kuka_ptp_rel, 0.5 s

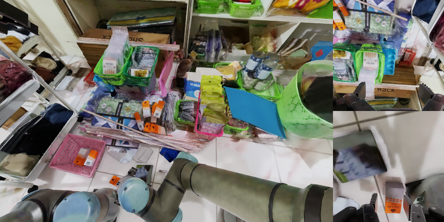R joints 152 -79 134 -169 -85 -8, 98 214 61, 10 39 -91, -95 31 3, 45. L joints 91 -110 87 -101 -91 1, 440 441 551, 55 0 -84, -1 100 0, 87. Camera 77 0 750, 51 6 -86, 7 -100 -3

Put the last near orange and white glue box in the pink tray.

R: PTP_REL {A1 0.52, A2 1.81, A3 -1.45, A4 0.94, A5 0.13, A6 0.63}
R: GRIP(44.7)
L: GRIP(87.3)
